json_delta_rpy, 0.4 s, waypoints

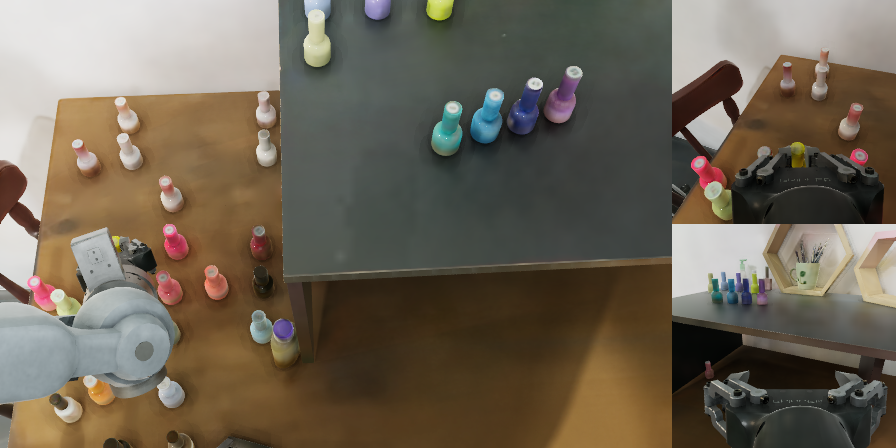R 297 -469 299, 89 36 -28, 38 -93 1, 102. L 555 261 71, 70 26 -67, 34 -94 -1, 16. Camera 92 -15 986, 46 -2 -89, -5 -100 0

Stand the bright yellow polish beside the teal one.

{"left": {"position": {"x": -3.6, "y": -60.7, "z": 149.1}, "rotation": {"roll": -0.5, "pitch": 0.0, "yaw": -12.3}, "grip": 0.00}}
